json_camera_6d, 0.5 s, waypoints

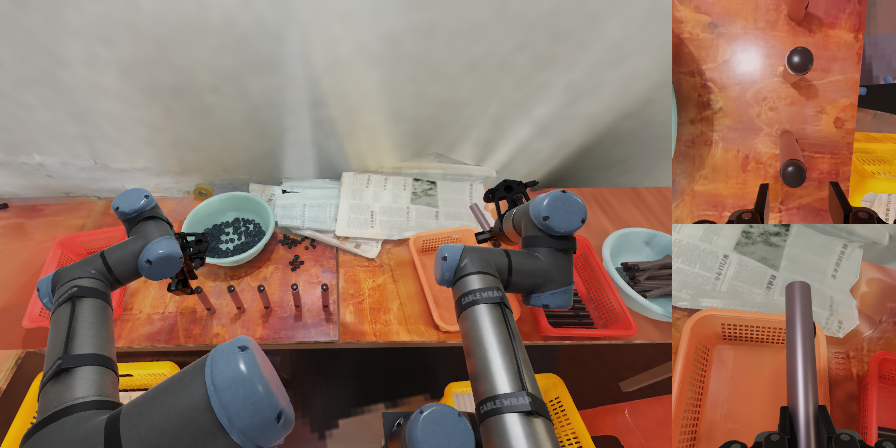R 394 29 845, 11 16 98, 96 -26 -6, 22. L -385 161 895, 5 66 75, 11 75 -66, 44. Camera 964, 0 -64 -77
{"right": {"position": [0.394, 0.029, 0.845], "rotation": [-0.243, -0.953, 0.181, 0.964, -0.258, -0.064], "gripper": 0.022}, "left": {"position": [-0.385, 0.161, 0.895], "rotation": [0.993, -0.112, 0.036, 0.108, 0.747, -0.656], "gripper": 0.044}}

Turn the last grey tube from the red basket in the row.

{"right": {"position": [0.394, 0.030, 0.846], "rotation": [-0.242, -0.953, 0.182, 0.964, -0.257, -0.064], "gripper": 0.000}, "left": {"position": [-0.472, 0.166, 0.831], "rotation": [0.736, -0.667, -0.117, 0.331, 0.505, -0.797], "gripper": 0.043}}
